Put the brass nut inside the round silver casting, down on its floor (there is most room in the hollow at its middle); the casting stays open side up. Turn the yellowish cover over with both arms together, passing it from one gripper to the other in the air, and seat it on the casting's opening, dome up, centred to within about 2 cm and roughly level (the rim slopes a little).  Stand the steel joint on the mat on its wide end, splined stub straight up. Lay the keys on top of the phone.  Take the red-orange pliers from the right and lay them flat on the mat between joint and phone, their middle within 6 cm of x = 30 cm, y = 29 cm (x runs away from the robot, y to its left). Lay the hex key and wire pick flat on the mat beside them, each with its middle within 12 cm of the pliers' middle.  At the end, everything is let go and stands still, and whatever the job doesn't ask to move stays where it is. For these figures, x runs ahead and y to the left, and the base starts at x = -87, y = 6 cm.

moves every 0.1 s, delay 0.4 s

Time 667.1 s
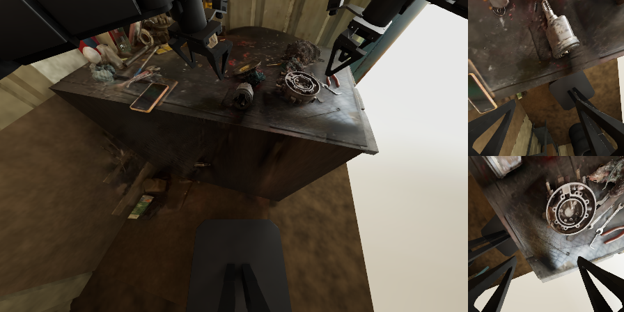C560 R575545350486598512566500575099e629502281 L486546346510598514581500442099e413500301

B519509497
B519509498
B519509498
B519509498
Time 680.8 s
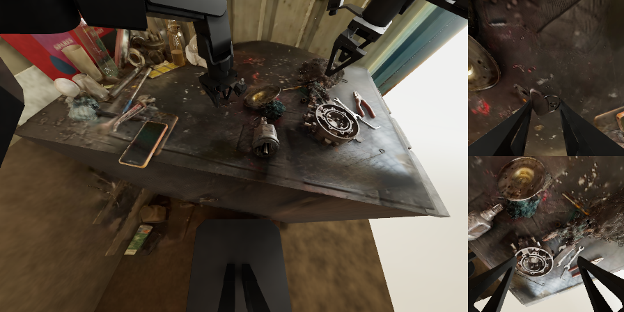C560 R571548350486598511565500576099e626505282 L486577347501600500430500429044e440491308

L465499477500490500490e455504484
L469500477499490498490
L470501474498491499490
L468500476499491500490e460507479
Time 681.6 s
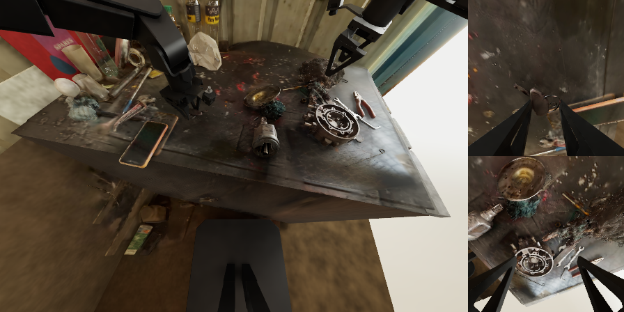C560 R572548350486598511565500576099e626505282 L462576332497600501452500412044e413488296

L468501475498490500490e462515470
L468497477499490500490e462517466
L472500477500489497490
L474507476499492498490
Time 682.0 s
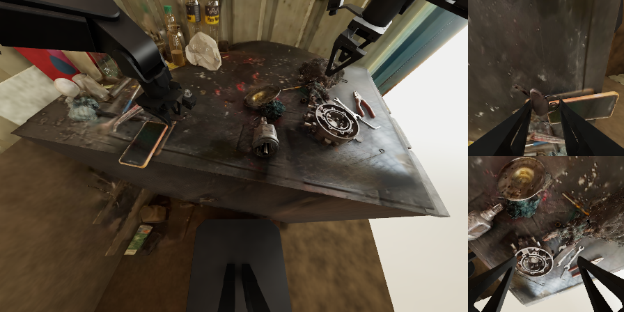C560 R571548350486598511565500576099e626505282 L450576324500600501465500406044e398491286

L478510479498495499490
L480511484499496500490e482517480
L483510486499496500490e484517482
L490508490499497498490
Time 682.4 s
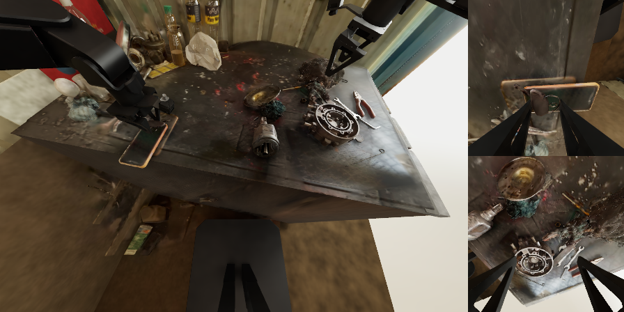C560 R571548350486598511565500576099e626505282 L437575315500600501479501402044e385496273

L494506495
L496508496
L494510494
L494509494
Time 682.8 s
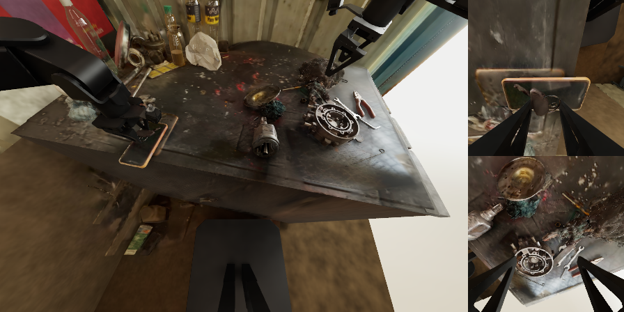C560 R571548350486598511565500576099e626505282 L431578311499600500483500401044e380499268

L496507496
L498508496
L498509497
L498507497
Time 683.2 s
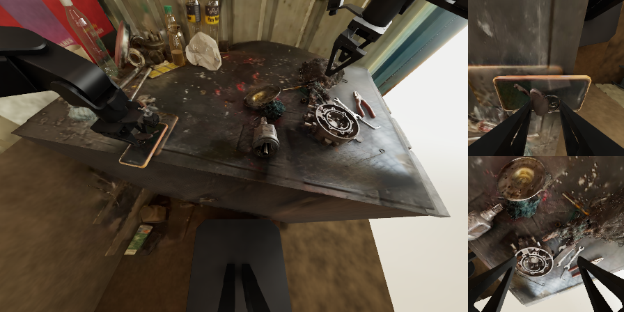C560 R571548350486598511565500576099e626505282 L429581310500600501483501401044e379501266

L499504498
L499503499
L499503499
L499503499
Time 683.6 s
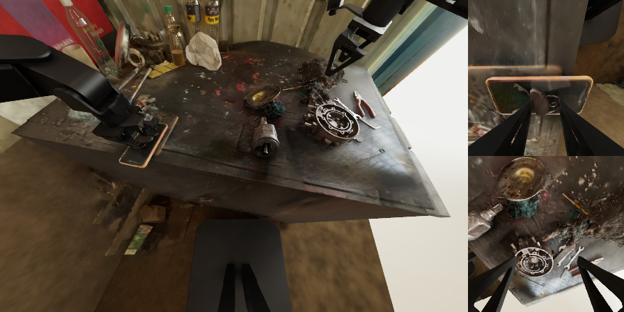C560 R571548350486598511565500576099e626505282 L429583309500600500482500402044e379502266

L499502499
L499502499
L498501499
hold
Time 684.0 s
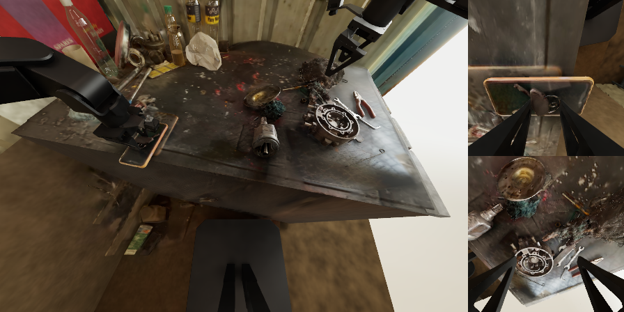C560 R571548350486598511565500576099e626505282 L429584309500600500483500402044e379502266

hold
hold
hold
L500500501500500500516
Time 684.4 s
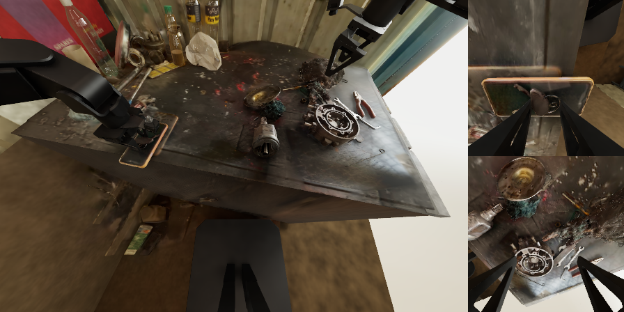C560 R571548350486598511565500576099e626505282 L428584309500600500483500401044e379502266

L500500500500500500516
L500500500500500500515
hold
hold
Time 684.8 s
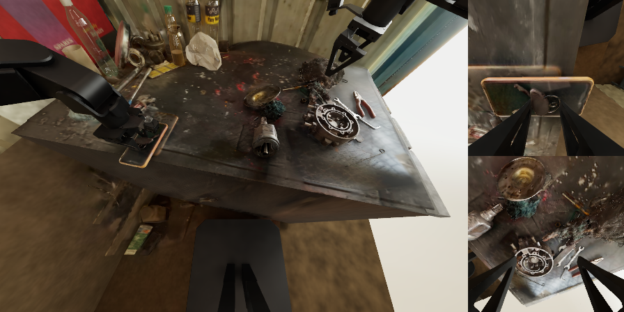C560 R571548350486598511565500576099e626505282 L429584309500600500483500401044e379502266

hold
hold
L500495500
L500491500
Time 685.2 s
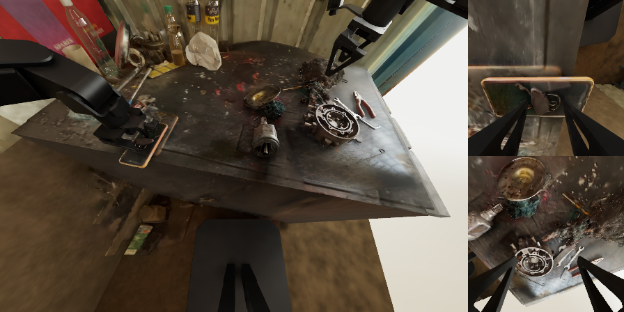C560 R571548350486598511565500576099e626505282 L428584309500600500483500401058e379502265

L504482501500499500500
L506474502500497501500
L519475504501493502540
L531482501499489503540
L533488498497493503528
L534489499498493503508e517491523
L535491499498488503500e518492524
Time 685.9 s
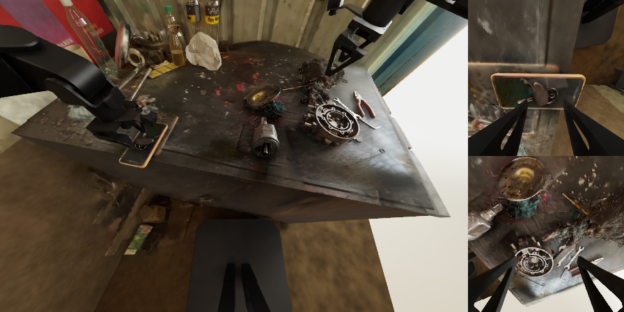C560 R571548350486598511565500576099e626505282 L430577310500600500493500400072e380499266

L540492498498489504500
L543491498497490504500
L542491499497490503500
L541490500498489503500
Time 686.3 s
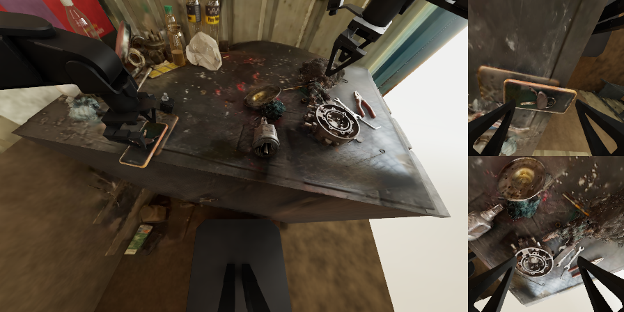C560 R571548350486598511565500576099e626505282 L442574310496600495513496401099e385496274

L540489500499488503500
L541489499499489503500e539479526
L540489499498489503500e542477524
L537489501499489506500
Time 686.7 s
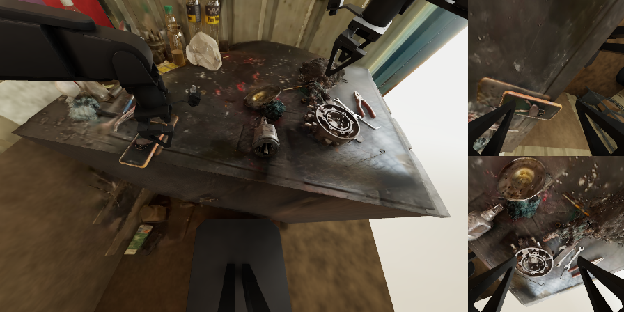C560 R571548350486598511565500576099e626505282 L457572310493599489534492406099e396492284

L537492501498488505500
L538491502498488504500
L540489506499487503500
L540490505499486503500e542490515
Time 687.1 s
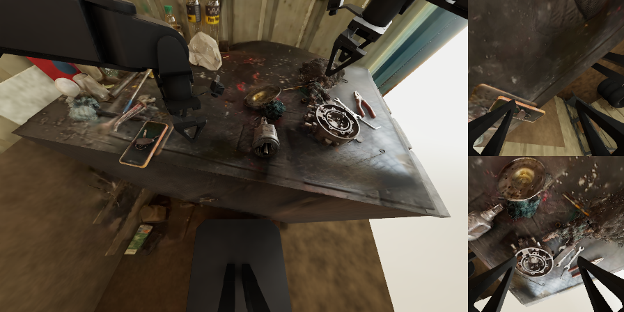C560 R571548350486598511565500576099e626505282 L472569310491598484553491416099e409488294

L540491505499486503500e542493514
L539491505499486504500
L541490505499486503500
L541491504499486503500
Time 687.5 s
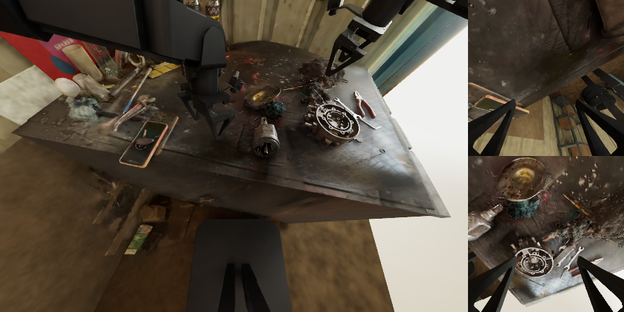C560 R571548350486598511565500576099e626505282 L486566310490597477570490429099e424485301

L540494503498485503500e533517514
L538497503497484503500e530524514
L538502500495483501500
L533500501497484502500
